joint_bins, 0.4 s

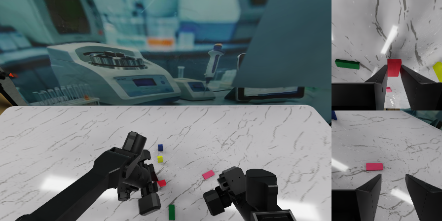R joints 3 84 38 4 0 -21, 386 -203 83, 75 4 -66, 29 -92 27, 36. L joints -18 116 80 -39 23 -125, 389 27 37, 11 -45 -88, 97 25 0, 17. Camera 182 -11 619, 69 1 -72, 1 -100 -1

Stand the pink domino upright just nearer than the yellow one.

128 128 128 128 128 128 113 132 123 121 135 124 144 39
